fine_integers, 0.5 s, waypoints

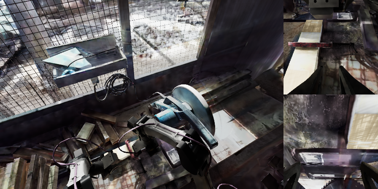R 293 -12 100, 6 -24 -97, 94 34 -2, 89. L 214 179 110, 32 -78 -54, -93 -38 -2, 24. Camera -90 59 908, 70 -4 -71, -9 -100 -3
29344,-1222,9982,16885,24115,-2385,8910,21433,17883,10973,19589,-13327,10904,2443

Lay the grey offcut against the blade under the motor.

22903,-486,10271,17812,23736,-2033,7194,21992,22325,10813,20466,-13354,9299,0
